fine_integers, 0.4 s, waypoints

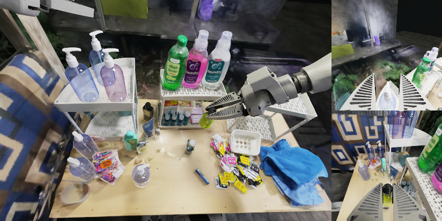R 524 2 329, 12 72 -69, 99 -16 1, 26. L 719 397 563, 69 -56 -46, -63 -77 0, 64. Camera 248 234 753, 56 -14 -82, -11 -99 10
52362,156,32855,-18943,-16244,-8216,2588,71946,39662,56304,22830,-8147,13864,6447

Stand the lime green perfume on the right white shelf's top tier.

51608,-14676,36563,-19381,-15843,-8280,0,71937,39641,56301,22832,-8146,13872,6576
